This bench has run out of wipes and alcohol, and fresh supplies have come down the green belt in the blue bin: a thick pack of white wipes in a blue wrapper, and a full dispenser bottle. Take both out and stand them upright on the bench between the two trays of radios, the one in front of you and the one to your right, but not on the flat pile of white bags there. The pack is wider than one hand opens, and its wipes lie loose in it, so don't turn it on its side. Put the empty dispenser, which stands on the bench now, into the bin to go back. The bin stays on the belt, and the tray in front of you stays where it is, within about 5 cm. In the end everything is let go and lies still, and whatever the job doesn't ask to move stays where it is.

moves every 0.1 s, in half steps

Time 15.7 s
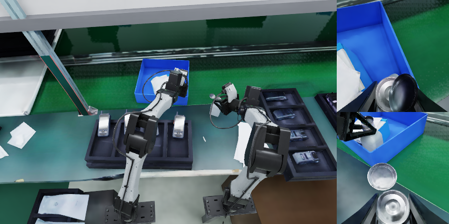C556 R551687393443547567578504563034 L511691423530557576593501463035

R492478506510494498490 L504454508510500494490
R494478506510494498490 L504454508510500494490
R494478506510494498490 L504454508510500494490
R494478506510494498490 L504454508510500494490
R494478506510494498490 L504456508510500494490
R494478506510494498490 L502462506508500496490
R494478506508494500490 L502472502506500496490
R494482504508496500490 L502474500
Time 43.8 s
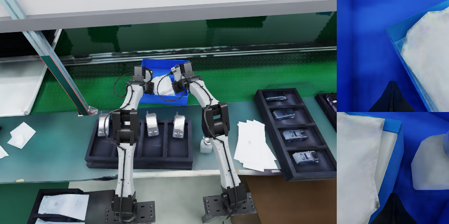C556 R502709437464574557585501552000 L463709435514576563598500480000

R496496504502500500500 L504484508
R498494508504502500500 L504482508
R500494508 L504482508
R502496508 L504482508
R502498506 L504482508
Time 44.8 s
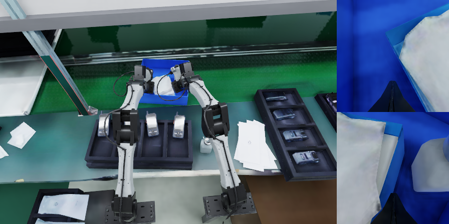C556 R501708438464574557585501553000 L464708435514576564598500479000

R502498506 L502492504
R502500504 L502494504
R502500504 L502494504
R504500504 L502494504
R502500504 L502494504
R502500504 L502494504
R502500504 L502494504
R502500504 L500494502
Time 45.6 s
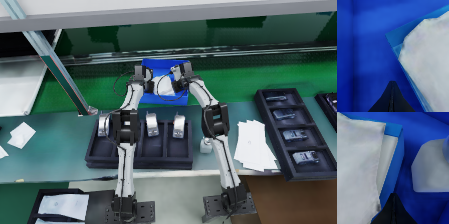C556 R501708438464573557585501553000 L464707436514576564598500479000

R504500504 L500496502
R502500504 L500496502
R502500504 L500496502
R502500504 L500496502
R502500504 L500496502
R502500504 L500496502
L500496502
L500496502
L500496502
R492514492498498498500 L514496501502502498500
R481528481494496496500 L526498499502504498500
R471528475492494496500 L536500496500506500500
R463528472492492498500 L542500496500506500500
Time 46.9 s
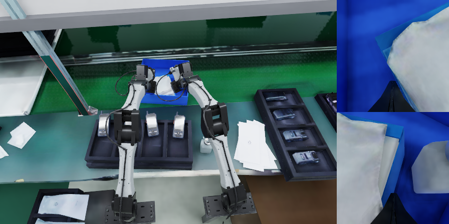C556 R501708438465573559585499552000 L467707436514575564598500478000

R458498468494492500500 L536500496500508498500
R454470464496490502500 L540500496500512498500
R456472456492492500500 L540502494500516496500
R456472450490492500500 L540504492498522496500
R453468448488492503500 L542504492498526494500
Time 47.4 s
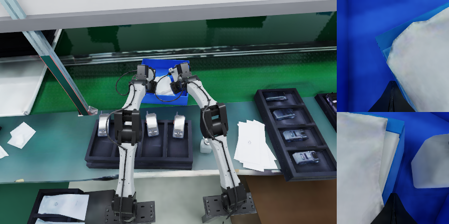C556 R501709436471576557586496550000 L467707436513576564597502477000

R451466446488494505500 L542504494500528494500
R450450452492494506500 L542504496500530492500
R446434459496494508500 L542504496500532490500
R446432459496494508500 L544502496502532490500
R448432460498494508500 L544502494502532490500
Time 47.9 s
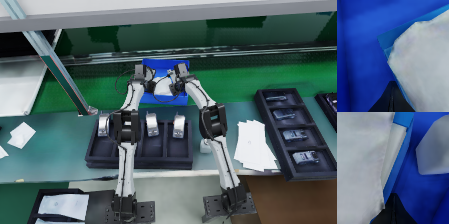C556 R501710431476582553588495548000 L467707436518576562595503468000

R477432477500498510500 L520502495501526488500
R506430492503504512500 L496500498499520486500
R520438497503504512500 L482474499503514486500
R532444500503506512500 L474448499510508490500
R536448500503506512500 L468434502512502493500
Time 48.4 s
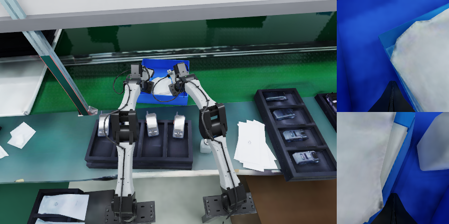C556 R501709430476582551588496547000 L465707436526575561593498462000

R534426494511506516500 L469426487506500496500
R525402489519504521500 L477418471502500496500
R521390479517502519500 L484394463508502498500
R521388473515500517500 L488374459516502497500
R527410473509500514500 L490384452516502497500
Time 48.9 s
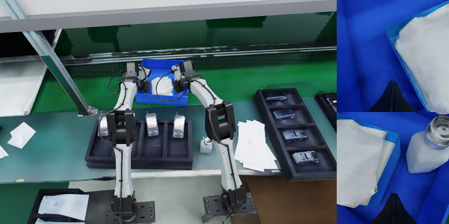C556 R504698429471575559589498545000 L462699430526576560593497463000

R531436471502502510500 L490408452512502497500
R531452473498502508500 L488434453508502498500
R527456475498502506500 L488452459
R521456479500500506500 L489458471
R517458481 L489456482506500498500
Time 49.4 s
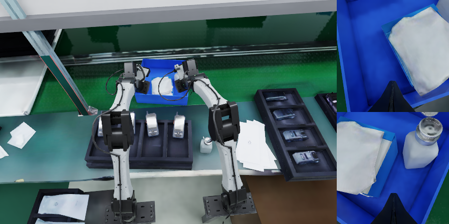C556 R507695427471575559589499545000 L462694424526575561593497463000

R515462485 L491456488508500498500
R509468488 L496462492508502498500
R506472490 L500466494506502500500
R502476492 L502470496506502500500
R500480494502500502500 L504474500506502500500
R500482498 L506478502506502502500
R496486500 L508482504
R496486500 L506482504
R496486500 L504482504
R498486500 L500482502
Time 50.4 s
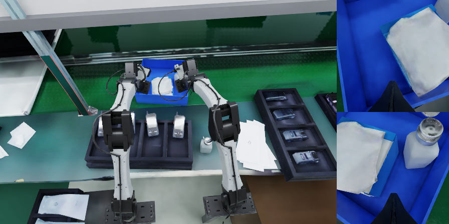C556 R507695427471575559589500545000 L463694424526575561593498463000

R498486500 L498482502
R498486500 L498484500
R498486500 L498484500
R498486500 L498484500
R500486500 L498486500
R500486500 L498486500
R500488500 L498486500
R500486500 L498486500
R500488500 L498486500
R500488500 L498488498
R500488500 L498488498
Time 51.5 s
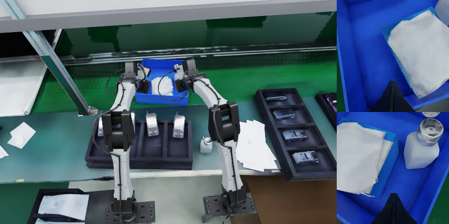C556 R507694427470575559589500545000 L463693425526574562593498463000

R500488500 L500488498
R500488500 L500488498
R500488500 L500488498
R487500517502496504500 L500506510498498500500
R476514533504494506500 L503522522496496500500
R468538544502492506500 L504538536496494500500
R468574538496492504500 L506568536490494500500
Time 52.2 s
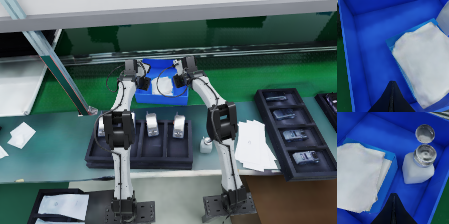C556 R504691433468570564589499545000 L463692429525572564593501463000

R477576521492492502500 L505572522486494501500
R483566515492494500500 L503566518488494499500
R485550517496494502500 L503552518494496498500
R485544515496494502500 L503546518496496498500
R486554509494494500500 L505548516
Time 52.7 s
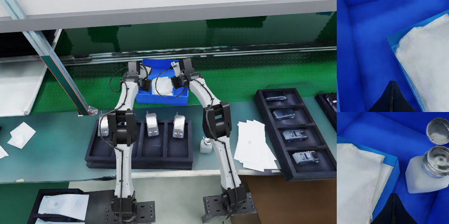C556 R501698438467570564589500546000 L463700433523575562594500465000

R488556505492494500500 L505546516
R490554502492494500500 L505544514
R490552500492494500500 L505542512496498498500
R490550500492496500500 L504542510
R492548498492496500500 L504538510
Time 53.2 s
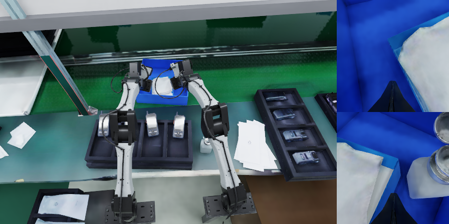C556 R500702440466570563588500547000 L463703436523574563594501465000

R494544494492496498500 L504534506
R496540494492496498500 L504530502
R500536496494498498500 L504528500
R504538496494500496500 L504528500
R506540496494500494500 L504528500
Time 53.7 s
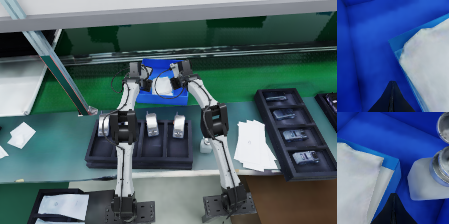C556 R500703441466569564588500547000 L463703436523574563594501465000

R504540494492500494500 L504528500
R504538494492498496500 L504530500
R502538494492498496500 L504530500
R504540494492498496500 L504530500
R504540494492500496500 L504530500
R504542494492500496500 L504530500
R504542494492500496500 L504530500
R504542494492498496500 L504530500
R504542494492498496500 L504530500
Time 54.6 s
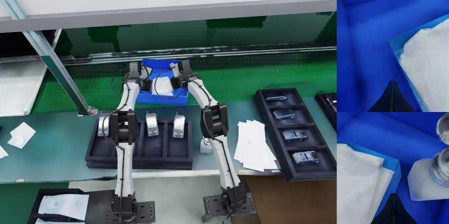C556 R500702441466569564588500547000 L463703436523574563594501465000

R504542494492500496500 L504530500
R506542494492500496500 L502528498
R506542494492500494500 L502518498
R504542494492500496500 L500504498
R504542494492498496500
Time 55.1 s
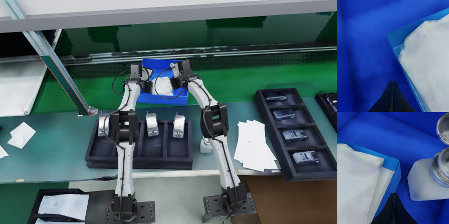C556 R500702441466569564588500547000 L464707436523575562594499466000

R500500500500500500500 L500500500
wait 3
R500524496496498498500 L502500500
R500544492492498496500 L504500500
R500546492492498496500 L504500498
R499560488490498494500 L506500498500502500500
R497570486486498493500 L506502498
R499580482484498493500 L506502498
R499578484484498493500 L506502498
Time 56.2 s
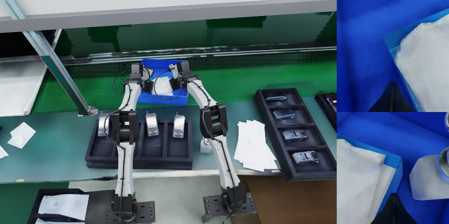C556 R499705440467571563588500547000 L465707436524575562594499465000

R501564486488498495500 L504502498
R499556486488496497500
R499544488490496496500
R498538490492496496500
R498532490494496498500
R498526492
R498520492496498498500 L500504498
R498516494 L500502496
R498516494 L500502496
R498516494 L500504496
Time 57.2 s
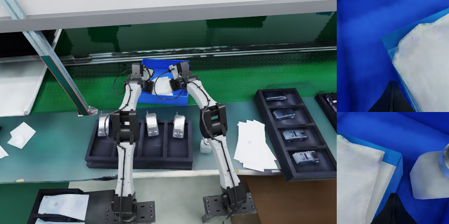C556 R499706440467571562588500547000 L465707436524575562594499465000

R498516494
R498516494
R498516494
R498516494
R498516494
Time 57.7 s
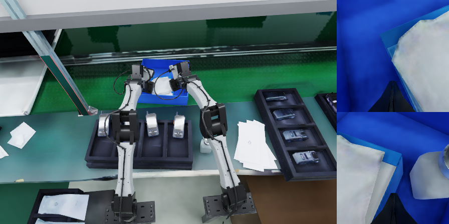C556 R499706440467571562588500547000 L465708436524575561594499465000

R498516494 L500494500
R498516494 L500492500
R498516496 L500492500
R498516496 L500492500
R498516496 L500492500
R498516496 L500492500
R498516496 L500492500
R498516496 L500492500
R498516496 L500492500
R498516496 L500492500
R498516496 L500492500
R498516496 L500492500
R498516496 L500492500
R498516496 L500492500
R498516496 L500492500
R498516496 L500494500
R498514496 L500492500
R498514496 L500494500
R498514496 L500494502
R498512496 L500494500
R498512496 L500492502
R498516496 L500494500
R498518496 L500494502
R498518496 L500494502
R498518496 L500494502
R486518493498496500500 L512492499502502500500
R473518487498492500500 L526492499502506500500
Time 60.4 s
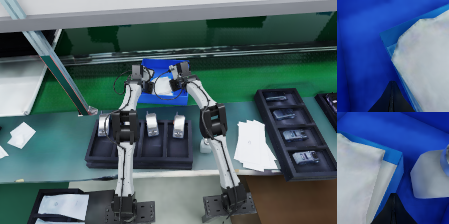C556 R499706440468572562588500547000 L466708436524576561594499465000

R463518482498490500500 L538494496502508500500
R453518478498490500500 L546490496502508500500
R449512476498488502500 L552484496502510498500
R443506473498486502500 L556478493504512496500
R444466469502484508500 L556440491510512494500
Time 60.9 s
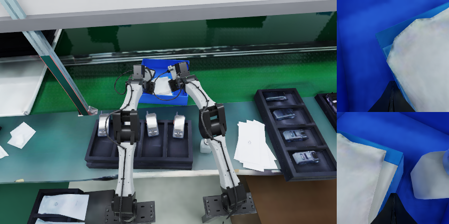C556 R499706440470572563589497546000 L466708436522576561594501466000

R448426466509484512500 L555402487514512491500
R450390462513484515500 L555368485519514487500
R450352462517484517500 L555340487527514485500
R449358470519484517500 L554372489521514487500
R453340472523486521500 L553384487521514485500
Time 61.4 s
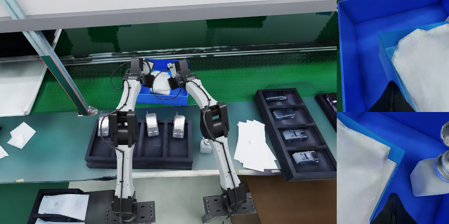C556 R498697438469569565589496546000 L467689434522569569594504466000

R457338470523486523500 L553396485517514483500
R459364472519486521500 L553426485511516483500
R474360451511488518500 L565418467507518486500
R489358426503490514500 L578412446501522488500
R485372435505490514500 L576426452501522488500
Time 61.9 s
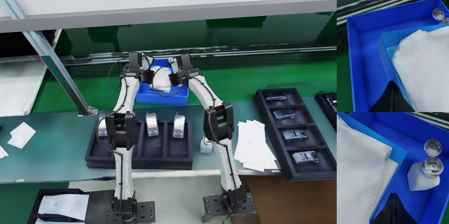C556 R499684432468568566589496546000 L468677430524567571594503466000

R497380436505494512500 L584434452502522492500
R509406428496496508500 L595454443494524494500
R524424415490500502500 L609472433488528495500
R511424439498498506500 L596474453494526494500
R519422445504500510500 L604472455500526492500
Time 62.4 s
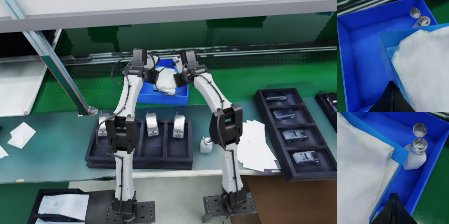C556 R507678421474575561590496543000 L475672422526571566592502462000

R527428443507500514500 L612474451500528494500
R539432436507502514500 L623478442498530494500
R547432440511504514500 L631478444500530492500
R547440440513504513500 L632484446502530490500
R545448440513504513500 L632488448502530490500
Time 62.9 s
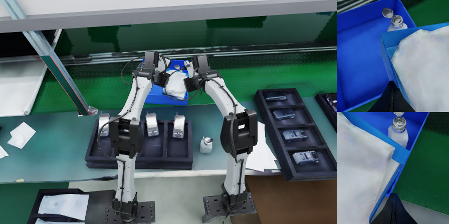C556 R521677411480576562593495536000 L489670415530572563588504454000

R522448455511500516500 L606490459502526490500
R522452457511500516500 L606492457500524490500
R526454453513500515500 L610492453500526490500
R539458442511502516500 L626492446500528490500
R522450459513498515500 L606486455501524488500
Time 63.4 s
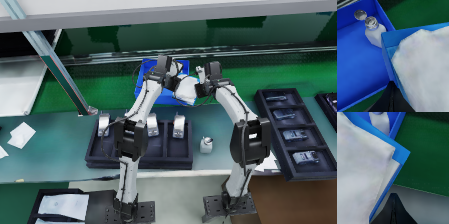C556 R533678403486577563596495528000 L503672409534572560585504447000

R520452461515498515500 L604486453499524488500
R522458457515496515500 L608488449499524488500
R537464444511498514500 L623492442498528490500
R545462446511500514500 L631500444498528490500
R542462448513498513500 L630506450498528490500
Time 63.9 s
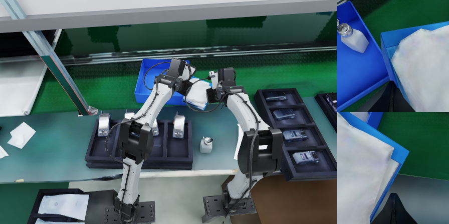C556 R547678395492576564598495519000 L517672403539572558580504440000

R538464450515496513500 L628516456496526490500
R514466463515492513500 L607518467496522492500
R516468463515492511500 L606522465494522492500
R522472459513492511500 L612526459492524492500
R536472450513494511500 L624528448492526494500
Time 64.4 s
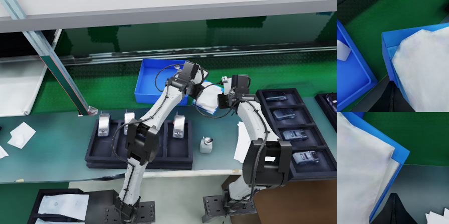C556 R559679387496576565599495511000 L530673398544571555576504435000

R542478450515496511500 L629530444492528494500
R538486452515496511500 L628534446494526494500
R530490457515494511500 L620536452494524492500
R514502467512490509500 L600560455490522494500
R503512476514488509500 L584578458488520497500
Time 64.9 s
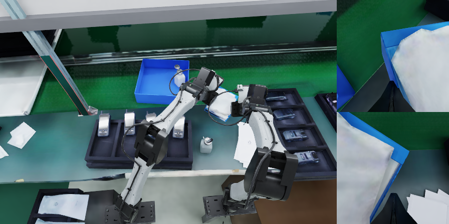C556 R573683379502575566600495503000 L545677392548572551570504428000

R493522480514486509500 L572598457486518501500
R485516481513486511500 L562596455484518503500
R479526487509486512500 L554600459484516503500
R474536495509486512500 L546596464486514501500
R472556497505486514500 L544600464484514501500
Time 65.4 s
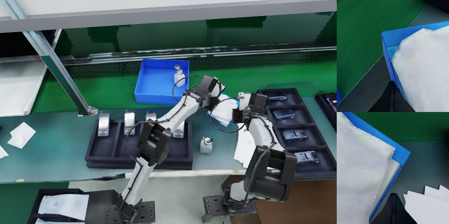C556 R576693377502574567600495502000 L548688391547573549569504427000

R470554495501486514500 L542592462484514501500
R472560493501486514500 L544600462484516501500
R472560495505486512500 L544606462486516501500
R472562493505486512500 L542610462486514501500
R469560489503486512500 L540612458486514501500
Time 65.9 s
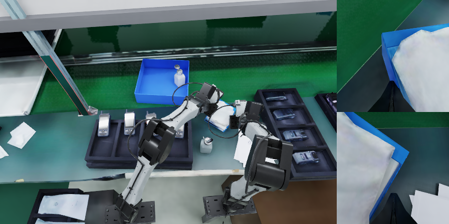C556 R576706377501575566600496503000 L548699392546574549569505428000

R469548489505488512500 L540600456486516499500
R471550483501488512500 L542602452482518499500
R499512486504496510500 L520564465482516495500
R528470491510506508500 L499528482484512491500
R544458490510510506500 L488504499487510489500
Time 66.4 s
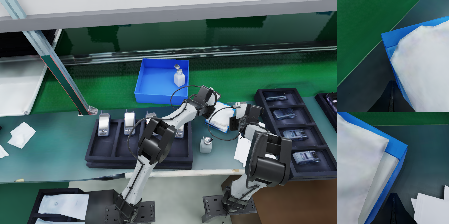C556 R577710377499573568600498503000 L547704391547574548569502428000

R545452488510514504500 L477474525495504488500
R540452494512512501500 L477470529500500492500
R530432497514510499500 L479444525504500494500
R524414493512508499500 L485420519506500494500
R520394491514508499500 L487398513508500494500
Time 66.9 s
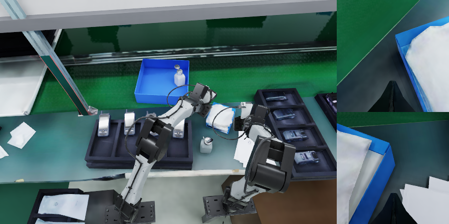C556 R581704374501574567600499499000 L542703392547577543570498428000

R520382493516508497500 L487376515510500492500
R518410495514506499500 L493392516512500489500
R518440499514506499500 L497420518512502489500
R512472499508504502500 L503466512508502496500
R506484498506502502500 L506492508
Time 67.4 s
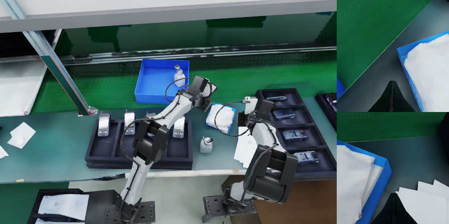C556 R582695374503572569600498498000 L541691393549574546570498429000

R504488500 L506500508504502500500
R502492502504502502500 L508506508
R502494502 L508512506500502502500
R502498502502502504500 L508518506
R500498502 L510524506
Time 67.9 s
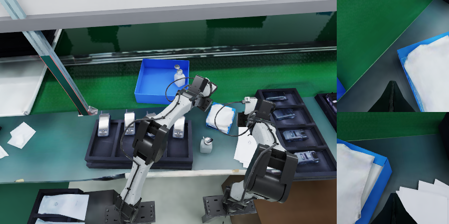C556 R582696374503573568600499498000 L541691393549574546570498429000

R500498504 L510528506500502504500
R500494504 L510528506
R500492502 L508530506
R500490502 L506530506
R500490502 L504530508
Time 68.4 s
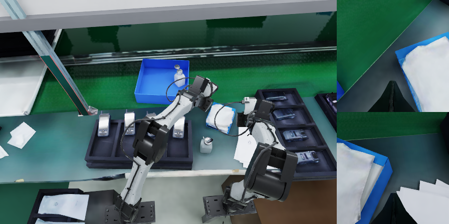C556 R582696375502573568600499498000 L542691393550573546570498428000

R502490502 L504530506
R502490500 L504530506
R502490500 L504530506
R502490500 L504530506
R502490500 L504530506
R502490500 L504528506
R502492500 L504516506
R502492498 L502502504
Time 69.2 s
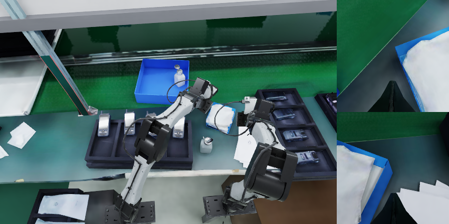C556 R582696375502572569600499497000 L542696393548575544569498428000

R500494498 L502492506
R502494498 L502492504
R502494496 L502492504
R502494496 L502492504
R502494496 L502492504
R502494496 L502492504
R502494496 L502492504
R502494496 L502492504
R500496498 L502492504
L502492504
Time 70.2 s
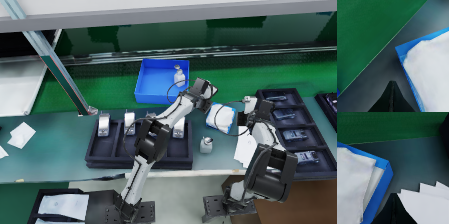C556 R582695375502572570600500497000 L542695393548575545569499428000

R500504496 L502492504
R502504496 L502492504
R500504496 L502496502
R500504496
R500504496
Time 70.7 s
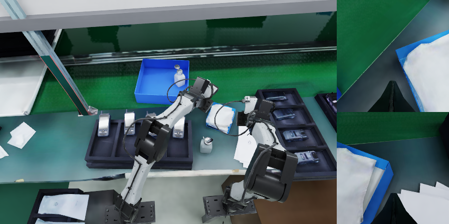C556 R582695375502571570600500497000 L543694394549574546569499428000

R500504496
R507470482502502498540 L472472495498496502540
R514436465506506498540 L445444491498492502540
R512418459506508496540 L441418485500492500540
R508414466506506496530 L441386487508492496530
R507424476504504496519 L449366490514492491520
